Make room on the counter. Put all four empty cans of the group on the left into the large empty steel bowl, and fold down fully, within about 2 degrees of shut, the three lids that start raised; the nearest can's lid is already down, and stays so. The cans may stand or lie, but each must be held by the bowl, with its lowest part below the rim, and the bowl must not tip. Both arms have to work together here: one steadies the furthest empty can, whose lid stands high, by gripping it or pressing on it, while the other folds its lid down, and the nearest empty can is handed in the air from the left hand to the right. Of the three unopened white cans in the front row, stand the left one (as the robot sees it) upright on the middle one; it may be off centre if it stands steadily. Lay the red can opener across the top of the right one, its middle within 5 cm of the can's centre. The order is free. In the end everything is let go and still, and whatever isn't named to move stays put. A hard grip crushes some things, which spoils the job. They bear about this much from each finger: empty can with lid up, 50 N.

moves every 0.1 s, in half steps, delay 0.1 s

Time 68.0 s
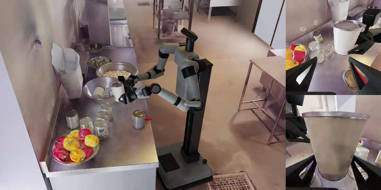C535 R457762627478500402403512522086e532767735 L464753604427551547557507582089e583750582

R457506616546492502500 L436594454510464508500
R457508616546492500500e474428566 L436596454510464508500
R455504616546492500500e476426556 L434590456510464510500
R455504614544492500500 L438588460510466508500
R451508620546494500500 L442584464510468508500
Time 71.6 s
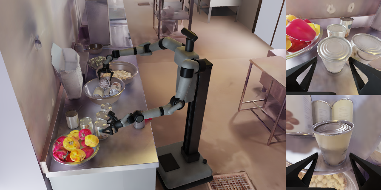C535 R418788725490594467401492506089e513727753 L431801586408537511512500599089e558762607

R532414470512500494500 L474500508
R542424432518502490500 L474500508
R547432402518496490500 L478500508
R540434412518498492500 L482498508
R528446436514500496500 L488498508
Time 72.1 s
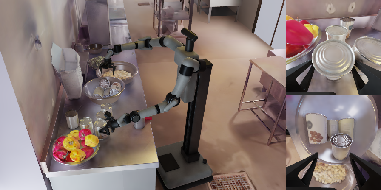C535 R427770713496597478400497506089e513717756 L425802587408537511512500599089e551757609

R520458450508500498500 L490500506
R512482478 L496504506500504500486
R508498494e498484496 L500504506500504498486
R508504500e500488500 L502502502500502498490
L500502502500502500490
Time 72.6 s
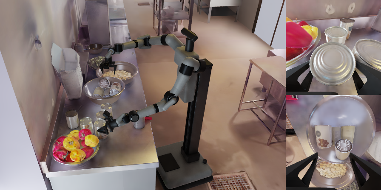C535 R430763704497599484400498506089e511712753 L423801588408537511512500599086e548755610

R500498504 L500504504502502500490
L502502504
L502504504
hold
hold
hold
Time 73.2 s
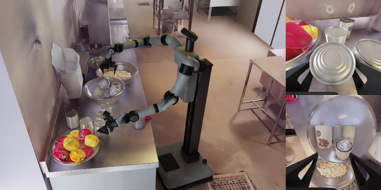C535 R430763704497599484400498506089e511711753 L423801588408537512513500599086e548755610

hold
hold
R518506488502490502465 L504476496
R536510474504480504465 L506452492
R562518450506466508478 L506424488
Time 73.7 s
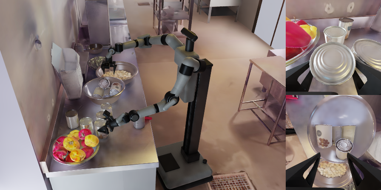C535 R432762704496599484400497503066e512711754 L425801589409539513514498599086e549756609

R582532438510456510500 L498394482496498506490
R592534434510452510500e520486520 L490368486496498508490
R590528434510452512500e516486514 L486362494498498508490
R586520436512452514500 L486362504496500508490
R582514430510450518500 L484356504496500510490
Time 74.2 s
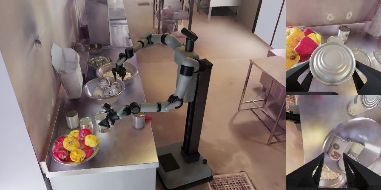C535 R454770688494599491407491465052e516709758 L427783587410542513513497599086e555757604

R584518428508450516500 L482392534496498510490
R588520428510450516500 L480428562496498510490
R586516426510450516500 L482464586500500506490
R592514418508448514500 L484478592
R590516422508448512500 L484478580500498506490
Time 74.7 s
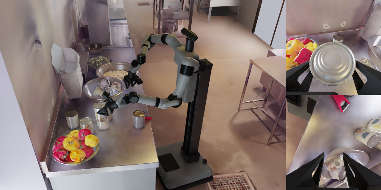C535 R476775671483598495432485428052e515710756 L425770599410541513514499599086e553757606

R592516422508448512500e476500454 L482472574498498508490
R590516422510448514500e472494444 L484482548498498508490
R584508416508448518500 L488494524498500508490
R580512414506450516500 L492500500498498508490
R592522418510450512500 L494500496498496506490
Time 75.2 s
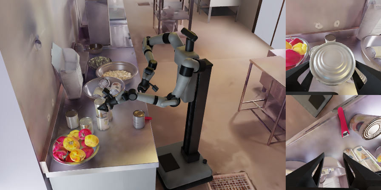C535 R499781653475597494471487405052e510713743 L423772612409539514515498599086e552759611

R570540420508460510500e471518404 L496504498
R552552416504470510500e477524400 L496510498
R524544434500484506500 L496506498
R516534450496492502500 L498502498
R508518474
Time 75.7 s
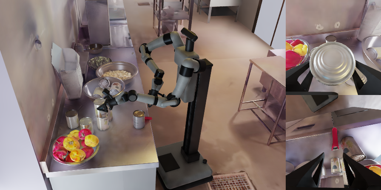C535 R511792637470595494496492400052e504718724 L422773612408537513514499599086e552760612

R504506488
R506500492
R506500492
R506498494
R506498494
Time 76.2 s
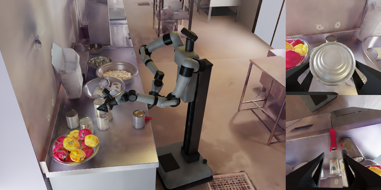C535 R511793635470595493496491400052e504720722 L422773612408537513513499599086e552760612

R504500496
R504500496
R504500498
hold
hold
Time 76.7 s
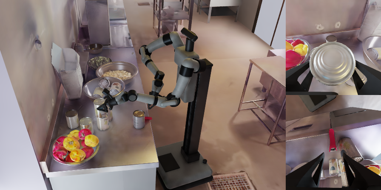C535 R511793634470595492497490401052e504721722 L422773612408537512513500599086e552760612

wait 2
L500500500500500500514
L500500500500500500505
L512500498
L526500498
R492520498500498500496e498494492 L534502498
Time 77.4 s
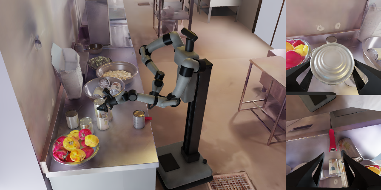C535 R512793634470595492497490401052e504721722 L423771612407535512513500599089e553761612

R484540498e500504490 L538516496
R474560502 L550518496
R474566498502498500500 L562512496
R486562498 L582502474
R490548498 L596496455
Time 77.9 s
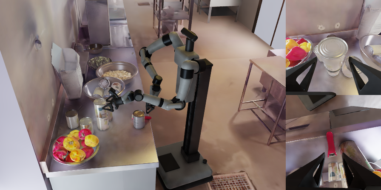C535 R507805634469595491498490401049e505724721 L434770610407535512513500599089e563766609

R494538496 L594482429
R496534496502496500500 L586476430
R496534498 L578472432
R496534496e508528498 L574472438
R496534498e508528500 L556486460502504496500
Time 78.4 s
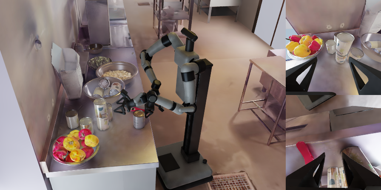C535 R505814633469595491499490400049e506729719 L455762592407535510511501599089e579768600

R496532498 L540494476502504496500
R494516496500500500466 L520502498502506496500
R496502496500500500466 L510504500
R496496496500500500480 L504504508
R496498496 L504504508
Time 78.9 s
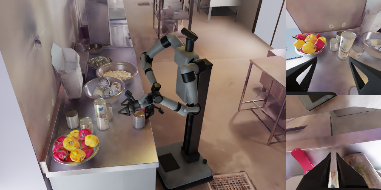C535 R505820634470595492499491400014e507733719 L461760586407536510511501599089e585768597

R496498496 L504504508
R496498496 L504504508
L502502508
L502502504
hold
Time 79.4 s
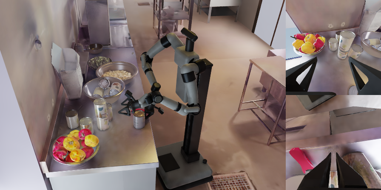C535 R505819633470595491500491400014e507733719 L462760586408537511513501599089e585768597

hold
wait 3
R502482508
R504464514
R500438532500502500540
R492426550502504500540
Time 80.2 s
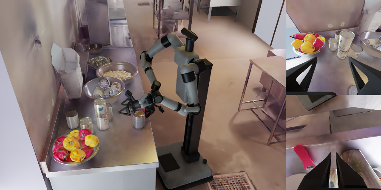C535 R506814634470595490501490401021e507730721 L462760587408537512513500599089e585768597

R474428574502508502527
R462436588502510502508
R460446590502510502500e520442588
R462450580502508500500e526448580
R474466560502508500500
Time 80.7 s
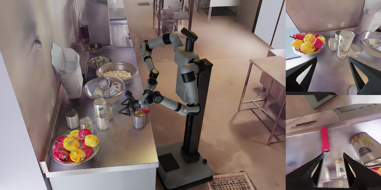C535 R501798651470595492496491401054e508716737 L462760587408537512513500599089e585768597

R480476544500506500500
R494486518
R496492506
hold
hold
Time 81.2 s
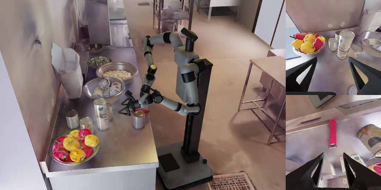C535 R497794658470595494492491401054e511710745 L462760587408537512513500599089e585768597

hold
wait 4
R494520500500502500505
R488540500500502500505
R482564500500504500500
R482572496
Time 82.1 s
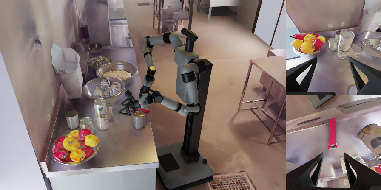C535 R495798658470595494491491401058e510712744 L462760587408537512513500599089e585768597

R488564494500502500500
R492548494
R494538494
R494536496
R494536496e504536494
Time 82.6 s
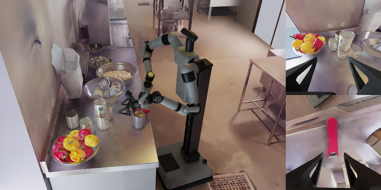C535 R492811658470595494490491401058e509720741 L462760587408537512513500599089e585768597

R496536494e504536494
R500538498
R500536500
R502522498502500500460
R504510498500500500460
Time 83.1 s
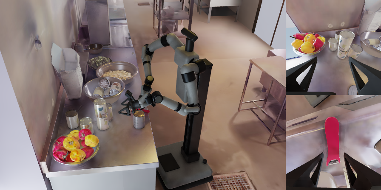C535 R491818657470595494489491401051e510726739 L462760587408537512513500599089e585768597

R502502496500500502470
R500504500502500502480
R502504500502500500481
R502504500500500500481
R502504502
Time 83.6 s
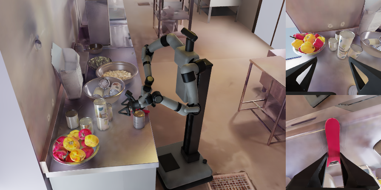C535 R491819657469595494490490401035e510727739 L462760587408537512513500599089e585768597

hold
hold
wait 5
R504478506
R508452508
R504410508
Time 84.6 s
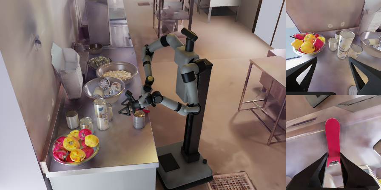C535 R492817657469595494490490401035e510725740 L462760587408537512513500599089e585768597

R494384508
R468378506
R442378500e506442526
R418396490e498464510
R414418484502502500490
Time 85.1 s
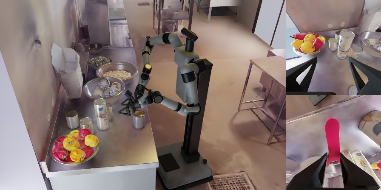C535 R485790657469595494489490401034e510712745 L462760587408537512513500599089e585768597

R400458473502504498490
R388478457500504500490
R390494451498504500490e470544438
R396498447498504498490e472550430
R398506447500504498490
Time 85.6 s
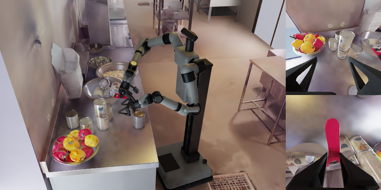C535 R455781650468595496483490402034e505714735 L462760587408537512513500599089e585768597

R394506449500504498490
R408500448
R422498450496500502490e490518408
R454504456e496516432
R480512464496498500490
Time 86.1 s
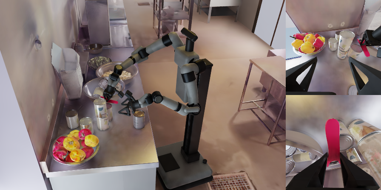C535 R430784642468595499477492403034e500721715 L462760587408537512513500599089e585768597

R498524478
R498522484
R496518486
R498520486
R502510488
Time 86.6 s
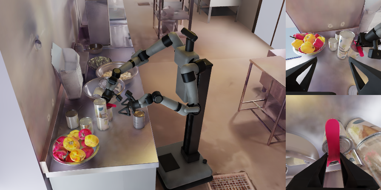C535 R428790639468595499478492403034e501723708 L462760587408537512513500599089e585768597

R504504492
R504502494
R504502494
R504502494
R502502494
R502500496
hold
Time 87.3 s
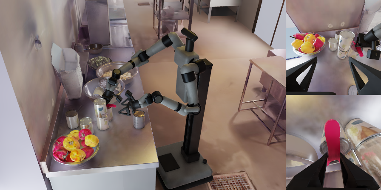C535 R428791638468595498478491403034e501724707 L462760587408537512513500599089e585768597

hold
hold
R502500498500500500516
R500500498500500500516
R500500500500500500514
hold
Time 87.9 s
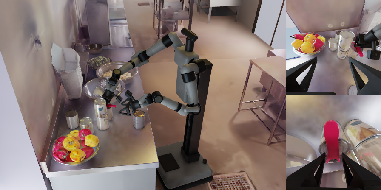C535 R429791638468595497479490403047e501724707 L462760587408537512513500599089e585768597

hold
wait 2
R500478504
R500458508
R502442514
R502432516
